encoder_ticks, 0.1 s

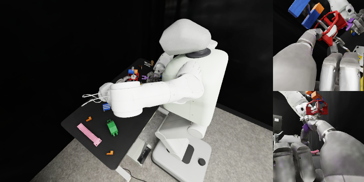R joints 97 -42 -51 100 57 45 -16, 301 -17 277, 4 71 70, 39 -66 65, 10, tips -40 -86 193, -40 -103 193, -24 -79 96, -4 -83 91, 16 -88 80. L joints 136 -56 -67 101 33 39 -20, 368 135 347, -31 -93 18, 11 -22 -97, 30, tips -45 75 197, -45 115 197, -25 76 100, -5 79 94, 14 83 85. Camera -22 656 935, 36 -57 -74, -84 -54 0
3153,1567,1471,3187,2691,2564,1869,10,-40,-86,193,-40,-103,193,-24,-79,96,-4,-83,91,16,-88,80,3599,1411,1286,3194,2426,2489,1821,30,-45,75,197,-45,115,197,-25,76,100,-5,79,94,14,83,85

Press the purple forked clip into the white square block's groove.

3120,1567,1503,3199,2727,2564,1851,0,-40,-86,193,-40,-103,193,-24,-79,96,-4,-83,91,16,-88,80,3601,1413,1283,3194,2427,2490,1824,15,-45,75,197,-45,115,197,-25,76,100,-5,79,94,14,83,85
